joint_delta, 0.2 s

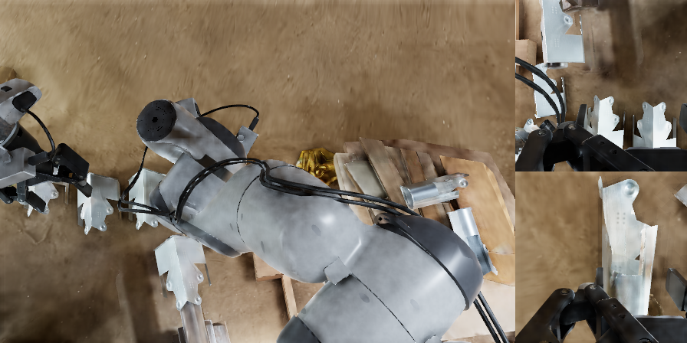R joints 55 48 -10 -87 -16 138 -8, 530 194 33, 27 -14 -95, -88 37 -30, 61. L joints 14 -20 11 -144 -13 106 11, 327 389 245, -18 -38 -91, -32 90 -31, 87. Camera 86 30 975, 43 7 -90, 15 -99 0

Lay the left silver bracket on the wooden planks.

R495518498510499522502499 L500499500499500501499501
